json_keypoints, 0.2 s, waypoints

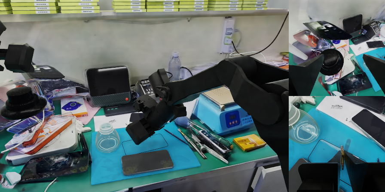R 441 -20 46, 34 46 -82, 80 -60 -1, 4. L 356 308 287, 76 -1 -65, -1 -100 1, 85. Camera -71 -80 453, 88 10 -46, 12 -99 0
{"right": {"points": [400.0, -74.9, 144.8, 430.8, -12.9, 46.0, 450.2, -27.6, 45.8]}, "left": {"points": [264.8, 310.1, 364.2, 355.8, 256.1, 287.2, 357.0, 360.7, 286.3]}}

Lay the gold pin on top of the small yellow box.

{"right": {"points": [397.8, -78.0, 146.0, 430.4, -17.5, 47.1, 446.4, -29.5, 47.1]}, "left": {"points": [264.8, 309.9, 364.2, 355.8, 255.9, 287.2, 357.0, 360.4, 286.3]}}
